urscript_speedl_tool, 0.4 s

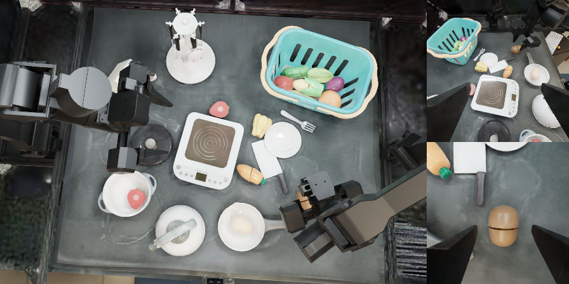R 236 850 35, -8 96 26, 94 -1 33, 67. L -92 612 156, 77 64 -6, -7 0 -100, 86. Camera 908, 0 98 21, 100 0 0

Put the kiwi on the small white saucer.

speedl(in_tool([-0.020, 0.000, 0.068, -0.10, 0.02, -0.03]), a=5) # right
rq_move(57) # right
speedl(in_tool([0.000, 0.000, 0.000, 0.00, 0.00, 0.00]), a=5) # left
rq_move(0) # left
